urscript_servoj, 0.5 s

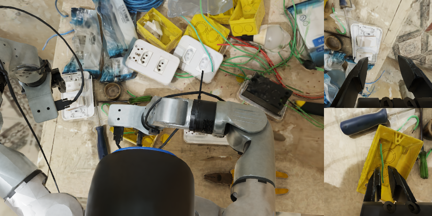R joints -75 -18 74 0 55 65 14, 224 57 34, -1 34 -94, 100 -1 -1, 12. L joints -100 70 -116 35 17 -66 -41, 280 260 93, -1 0 -100, -35 94 0, 50. Camera 17 -15 883, 30 2 -95, 7 -100 0
servoj([-1.3051, -0.3141, 1.2848, 0.0064, 0.9562, 1.1292, 0.2500]) # right
rq_move(217) # right
servoj([-1.7477, 1.2171, -2.0224, 0.6098, 0.3010, -1.1545, -0.7106]) # left
rq_move(100) # left

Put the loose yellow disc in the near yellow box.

servoj([-1.3360, -0.3306, 1.2290, -0.0459, 1.0034, 1.2048, 0.2307]) # right
rq_move(220) # right
